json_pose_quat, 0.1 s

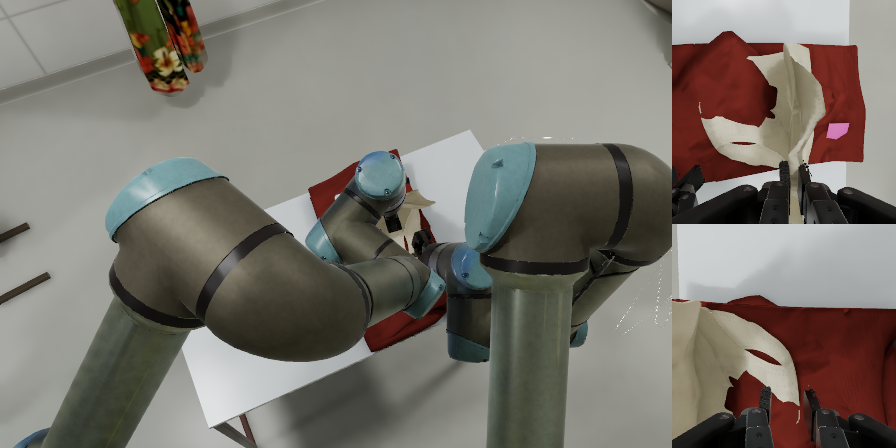R 523 -154 166, 39 14 -91, -86 -31 -42, 30. L 614 -87 256, 31 -14 -94, 93 23 28, 9. Camera 74 52 1335, 42 -3 -91, -6 -100 0
{"right": {"position": [0.523, -0.154, 0.166], "rotation": [0.173, -0.799, 0.563, -0.123], "gripper": 0.030}, "left": {"position": [0.614, -0.087, 0.256], "rotation": [0.168, 0.620, 0.765, 0.046], "gripper": 0.009}}

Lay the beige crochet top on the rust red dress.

{"right": {"position": [0.523, -0.167, 0.175], "rotation": [0.174, -0.799, 0.563, -0.124]}, "left": {"position": [0.606, -0.089, 0.250], "rotation": [0.180, 0.619, 0.762, 0.061], "gripper": 0.000}}
